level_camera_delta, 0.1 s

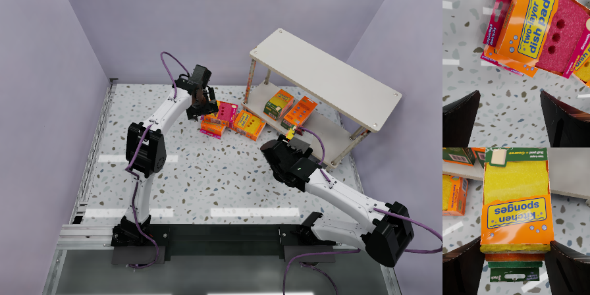R 275 792 412, 41 45 79, 88 3 -48, 65. L -38 830 596, 17 90 40, 96 -25 15, 77. Camera 962, 3 88 48, 100 -3 0

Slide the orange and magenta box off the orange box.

R539485515497520495496 L509496530515511503501
